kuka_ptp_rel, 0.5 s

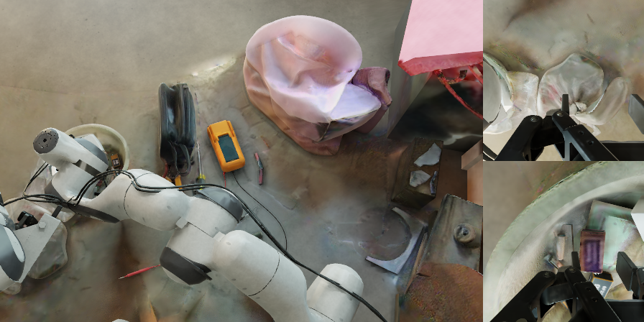R joints 47 59 -2 -59 -6 120 70, 566 294 58, 11 -4 -99, 38 93 0, 42. L joints 26 -52 -4 -153 -1 107 -32, 284 382 342, 6 8 -99, -81 59 0, 63. Camera -10 -74 1315, 39 -8 -92, -20 -98 0

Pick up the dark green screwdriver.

R: PTP_REL {A1 -3.58, A2 -19.26, A3 0.97, A4 -25.95, A5 7.07, A6 10.39, A7 0.84}
R: GRIP(48.9)
L: GRIP(62.1)
